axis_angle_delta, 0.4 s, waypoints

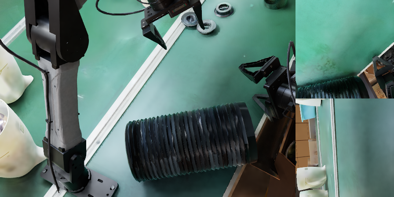R 360 109 70, 33 89 -33, -4 -33 -94, 98. L 381 287 157, -5 -38 -92, 61 -74 28, 97. Camera -114 -41 706, 43 45 -78, 48 -85 -22

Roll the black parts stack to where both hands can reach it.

right position: -1.6 0.8 1.7; rotation: 0.77 0.07 0.63 4.1; gripper: 9.8
left position: 1.4 -0.7 -0.4; rotation: -0.32 0.34 0.88 4.0; gripper: 9.8
